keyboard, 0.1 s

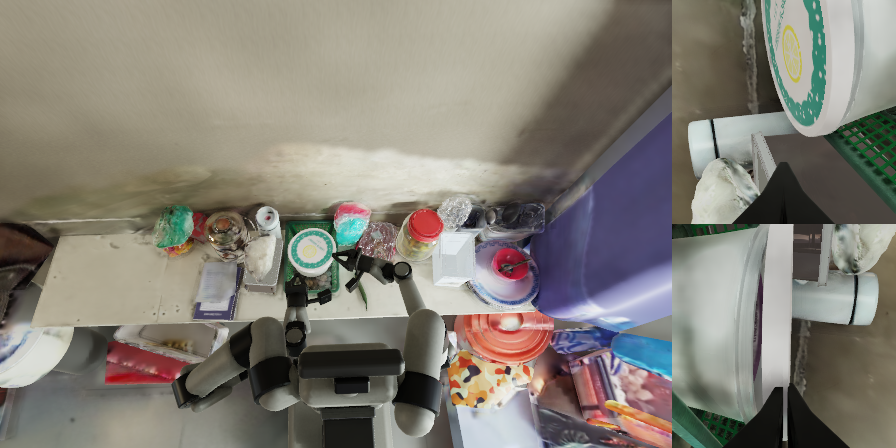R 10 1229 520, -93 14 33, -14 -99 5, 2. L -115 1194 434, -4 34 94, 1 94 -34, 0. Camera 1350, 1 89 47, 100 -1 0

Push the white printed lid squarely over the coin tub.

R> f2 w1 x2
